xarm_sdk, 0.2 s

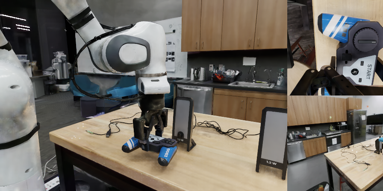R 290 -188 46, -1 0 -100, 100 -7 -1, 63. Camera -165 -469 305, 81 55 -20, 55 -83 -3
arm.set_servo_cartesian([290.4, -188.4, 45.5, -179.5, -0.1, 86.2])
arm.set_gripper_position(631)

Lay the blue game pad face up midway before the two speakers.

arm.set_servo_cartesian([276.7, -258.1, 48.6, -180.0, -0.1, 86.4])
arm.set_gripper_position(231)
